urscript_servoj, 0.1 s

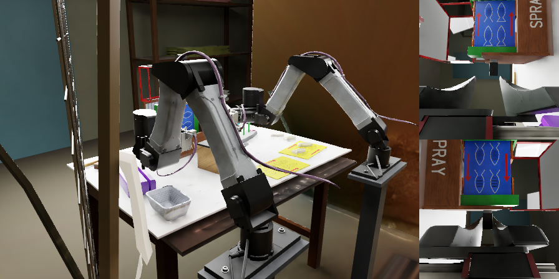R joints 13 134 72 62 -42 -90, 559 -88 120, 57 82 0, 0 0 100, 22. L joints -3 125 54 74 46 89, 519 188 135, 66 -75 4, 3 -2 -100, 60. Camera -345 777 427, 68 -67 -31, -71 -71 -1
servoj([0.2312, 2.3405, 1.2522, 1.0856, -0.7271, -1.5749]) # right
rq_move(191) # right
servoj([-0.0453, 2.1775, 0.9391, 1.2861, 0.8065, 1.5492]) # left
rq_move(78) # left

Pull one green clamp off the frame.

rq_move(233) # right
servoj([-0.0528, 2.1996, 0.9291, 1.2790, 0.7906, 1.5670]) # left
rq_move(77) # left
